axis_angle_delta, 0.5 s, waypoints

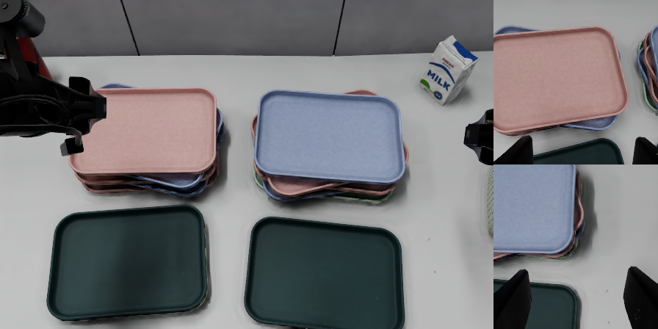R 302 -286 280, 57 11 -81, -3 -99 -15, 53. L 330 178 310, 56 -22 -80, -18 -97 15, 52. Camera 16 -11 724, 50 1 -87, -1 -100 -1

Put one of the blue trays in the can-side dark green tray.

right position: 4.4 0.6 -2.2; rotation: 0.30 0.95 0.11 5.4; gripper: 4.7
left position: 4.0 -4.9 -2.5; rotation: -0.46 0.88 0.06 5.0; gripper: 4.7
